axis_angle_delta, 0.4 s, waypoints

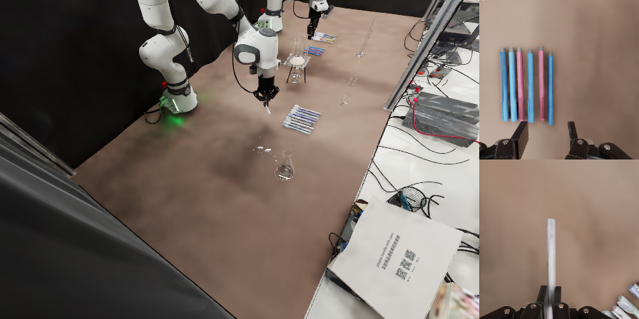R 447 -370 96, 1 0 -100, 68 73 0, 9. L 381 333 120, 0 0 -100, 2 -100 0, 44. Camera 886 -1148 840, -38 45 -81, 82 56 -8

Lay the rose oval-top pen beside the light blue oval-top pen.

right position: 5.6 -0.4 -0.3; rotation: 0.01 0.00 -1.00 37.8; gripper: 0.0
left position: 0.0 0.0 -0.1; rotation: -0.10 -0.73 0.67 0.2; gripper: 4.4
